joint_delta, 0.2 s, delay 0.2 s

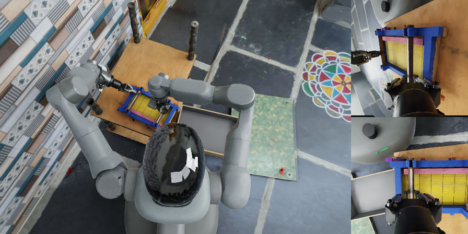R joints 43 85 -75 86 13 -10 -79, 407 96 427, -1 -2 -100, 36 93 -3, 18. L joints 123 55 -31 -67 51 -32 -69, 513 255 425, -1 -76 -65, 25 63 -74, 18. Camera -41 0 1533, 36 2 -93, 9 -100 2

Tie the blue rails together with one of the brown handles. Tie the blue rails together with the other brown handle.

R524552463449541515480482 L500500501501500500500482
